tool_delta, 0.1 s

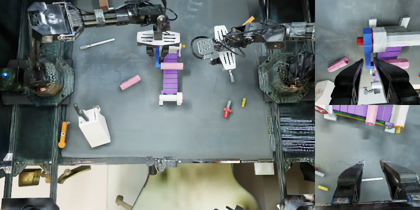R 183 922 351, -38 92 1, -20 -9 98, 32. L -9 966 367, -1 97 -25, 100 0 -2, 21. Camera 1039, -1 98 18, 100 1 0

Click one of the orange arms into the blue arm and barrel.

R479462499502487479501 L499500480500500500499
